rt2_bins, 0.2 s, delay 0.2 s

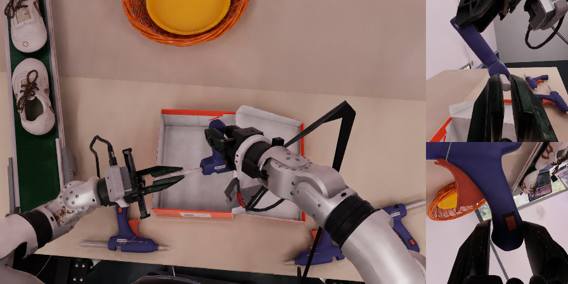R 336 -2 280, 50 62 -60, -42 78 46, 28. L 271 56 229, 35 -93 15, -92 -37 -14, 6. Camera 78 -32 1002, 32 5 -95, 14 -99 0

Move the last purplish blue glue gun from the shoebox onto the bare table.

0 127 129 128 129 129 129 255 128 128 128 130 128 128 178
